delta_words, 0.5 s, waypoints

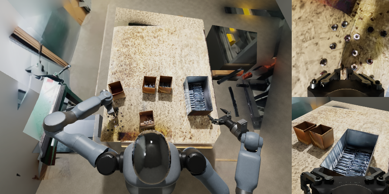R 453 1028 303, -34 59 73, 91 1 42, 103. L -278 1269 339, 6 98 -16, -94 0 -35, 14. Camera 1281, -2 93 37, 100 2 0

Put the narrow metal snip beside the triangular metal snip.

L right 1 down 3 tipaway 0 close 14
